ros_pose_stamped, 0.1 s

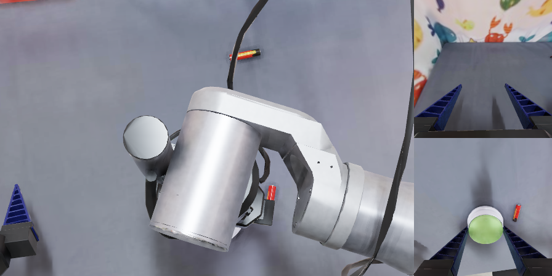R 344 -52 29, 0 0 -100, -42 -91 0, 77. L 433 218 98, 80 -12 -59, -15 -99 1, 103. Camera 309 -40 754, 17 -4 -98, -28 -96 -1
right_pose: {position: {x: 0.3441, y: -0.0522, z: 0.0287}, orientation: {x: 0.977, y: -0.215, z: -0.002, w: 0.001}}
right_gripper: {position: 0.0771}
left_pose: {position: {x: 0.4334, y: 0.2182, z: 0.0985}, orientation: {x: 0.889, y: -0.064, z: 0.451, w: 0.036}}
left_gripper: {position: 0.1034}

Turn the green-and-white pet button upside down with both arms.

right_pose: {position: {x: 0.3442, y: -0.0513, z: 0.0289}, orientation: {x: 0.977, y: -0.214, z: -0.002, w: -0.002}}
right_gripper: {position: 0.0663}
